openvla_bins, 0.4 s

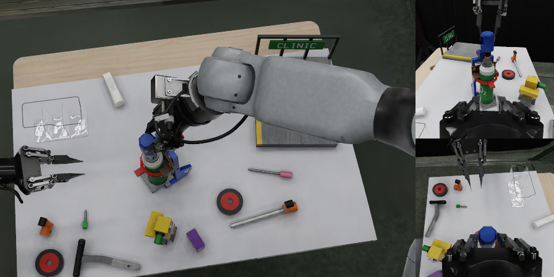R -116 6 1100, -50 33 80, -7 -94 34, 33. L -260 59 1142, 84 -1 54, 23 91 -34, 26. Camera 1270, 0 -35 -94

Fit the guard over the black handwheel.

128 131 136 128 128 128 0 128 128 128 128 128 128 75
